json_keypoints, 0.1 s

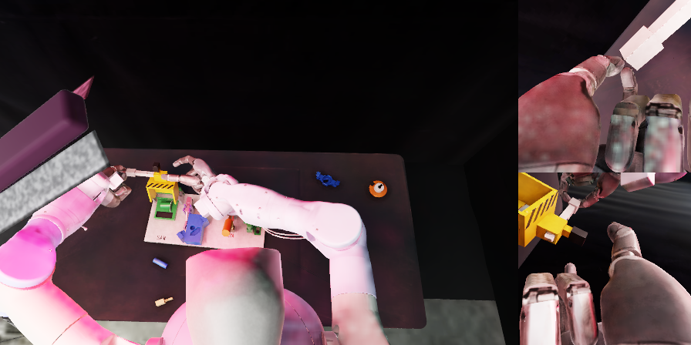R 524 215 202, 7 95 -31, -74 26 62, 67, tips -60 -50 201, -58 -131 203, -28 -74 101, -8 -76 93, 11 -84 84. L 572 388 125, 79 -44 -43, -45 6 -89, 3, tips -42 89 189, -42 99 188, -28 79 96, -7 80 91, 12 87 82. Camera 74 -35 1201, 41 -1 -91, -3 -100 0
{"right": {"points": [515.8, 101.2, 239.3, 556.1, 203.6, 174.5, 491.7, 226.2, 229.0], "thumb": [-60.3, -50.2, 201.3], "index": [-57.8, -130.7, 202.9], "middle": [-28.2, -74.5, 100.9], "ring": [-8.4, -76.0, 92.7], "little": [11.2, -84.0, 83.8]}, "left": {"points": [477.8, 440.4, 177.3, 567.0, 388.3, 115.2, 577.5, 386.9, 135.7], "thumb": [-41.5, 89.4, 188.6], "index": [-41.7, 99.3, 187.9], "middle": [-27.7, 78.8, 96.3], "ring": [-6.9, 80.3, 90.8], "little": [12.4, 86.7, 82.1]}}

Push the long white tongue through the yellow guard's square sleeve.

{"right": {"points": [515.9, 101.3, 239.5, 557.0, 203.4, 173.9, 491.0, 226.5, 229.8], "thumb": [-60.0, -51.1, 201.3], "index": [-57.7, -130.6, 202.9], "ring": [-8.4, -75.9, 92.8]}, "left": {"points": [478.2, 437.2, 178.2, 567.3, 385.3, 115.8, 577.9, 383.8, 136.6]}}
